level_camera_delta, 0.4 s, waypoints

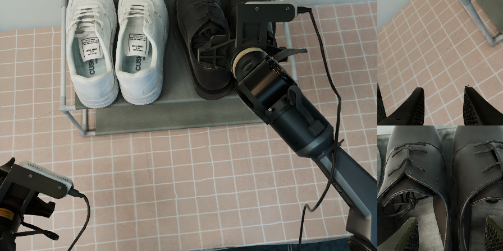R 82 644 350, -8 72 69, 100 6 5, 49. L -296 702 133, -15 67 72, 80 51 -31, 28. Camera 956, 0 96 29, 100 0 0

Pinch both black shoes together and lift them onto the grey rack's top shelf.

R556482407498498501501 L499502501499500500499
